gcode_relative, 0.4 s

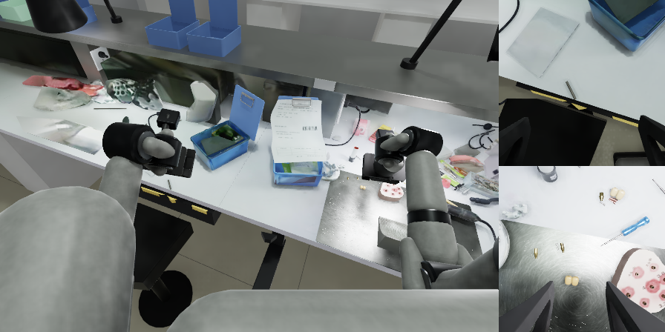R 550 -304 60, 41 -10 -91, -22 -98 1, 44. L 510 263 160, 61 10 -79, -6 -98 -18, 89. Base. Camera 65 61 605, 70 0 -72, 0 -100 0

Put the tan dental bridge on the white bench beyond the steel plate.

T1 G91 G1 X2.1 Y14.2 Z-9.8 A1.4 B0.1 C-8.0 S31.3
